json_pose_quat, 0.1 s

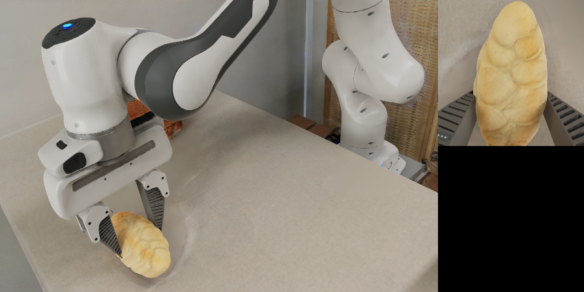R 655 -10 43, 0 0 -100, 100 8 0, 72. Camera 800 498 553, -47 -69 -56, -78 62 -11
{"arm": {"position": [0.655, -0.010, 0.043], "rotation": [0.000, 0.679, 0.734, -0.001], "gripper": 0.072}}

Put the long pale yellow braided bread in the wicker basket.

{"arm": {"position": [0.652, -0.013, 0.082], "rotation": [0.000, 0.699, 0.715, -0.001], "gripper": 0.067}}
